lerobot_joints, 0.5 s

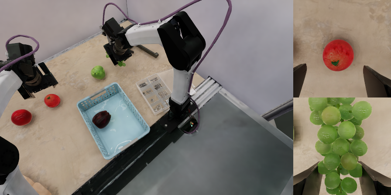R joints 8 97 66 -23 6 9, 404 -266 84, 57 -3 -82, -7 -100 0, 49. L joints -29 122 108 -46 -22 -21, 465 106 121, 58 10 -81, 0 -99 -12, 80. Camera -105 -5 689, 36 -32 -88, -66 -75 0
{"right_j1.pos": 7.8, "right_j2.pos": 97.0, "right_j3.pos": 65.7, "right_j4.pos": -23.3, "right_j5.pos": 6.0, "right_j6.pos": 9.2, "right_grip.pos": 56, "left_j1.pos": -29.2, "left_j2.pos": 122.0, "left_j3.pos": 108.3, "left_j4.pos": -46.2, "left_j5.pos": -21.6, "left_j6.pos": -20.7, "left_grip.pos": 91}

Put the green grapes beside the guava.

{"right_j1.pos": 5.3, "right_j2.pos": 105.8, "right_j3.pos": 58.6, "right_j4.pos": -5.4, "right_j5.pos": 6.2, "right_j6.pos": 7.6, "right_grip.pos": 8, "left_j1.pos": -30.1, "left_j2.pos": 118.6, "left_j3.pos": 104.6, "left_j4.pos": -44.8, "left_j5.pos": -19.2, "left_j6.pos": -17.1, "left_grip.pos": 90}
